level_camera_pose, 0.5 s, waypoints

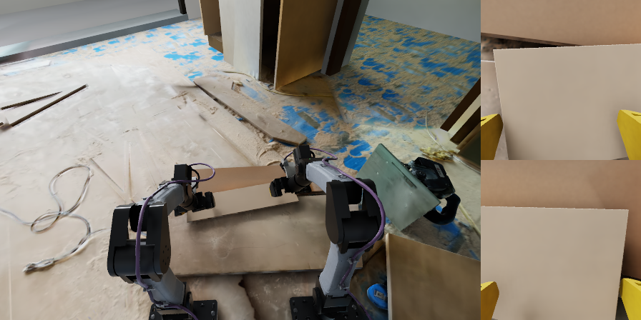R 154 755 512, -28 92 27, 94 21 26, 93. L -193 758 449, 9 94 33, 98 -15 16, 93. Camera 812, -3 74 67, 100 3 0
R539689378472592527594521526093 L452689362509594533598485516093

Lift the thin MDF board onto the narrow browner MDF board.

R528685390465590527592528527093 L454685381526590536596473499093
